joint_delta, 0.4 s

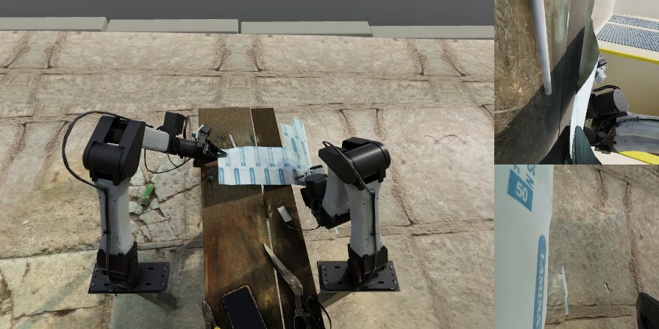R joints 23 124 17 60 30 -4, 315 -270 -70, 74 -23 -63, 6 -91 41, 80. L joints -12 125 67 -2 72 -40, 372 69 48, -4 -96 -28, 15 -28 95, 3. Camera -180 -7 873, 53 0 -85, -1 -100 0

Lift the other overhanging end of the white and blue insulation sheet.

R499499504495482502420 L500500500500498501497
